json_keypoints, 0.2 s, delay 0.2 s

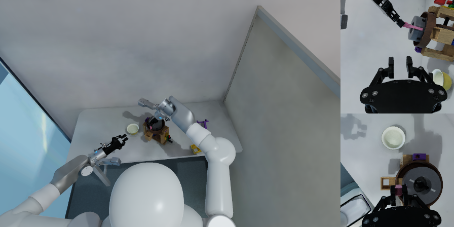R 599 45 239, 27 43 -86, 87 -50 2, 12. L 493 190 237, 65 -76 3, -18 -20 -96, 20. Camera -57 -51 1142, 63 -3 -78, -3 -100 1
{"right": {"points": [566.3, -7.4, 342.2, 584.7, 52.8, 238.7, 612.7, 36.6, 239.4]}, "left": {"points": [414.5, 280.7, 232.9, 489.3, 186.0, 217.5, 496.4, 193.9, 256.5]}}

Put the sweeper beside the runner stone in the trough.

{"right": {"points": [566.6, -5.0, 343.0, 590.3, 51.4, 239.3, 607.7, 41.4, 239.8]}, "left": {"points": [414.3, 280.7, 232.2, 489.3, 186.1, 217.5, 496.2, 193.8, 255.4]}}
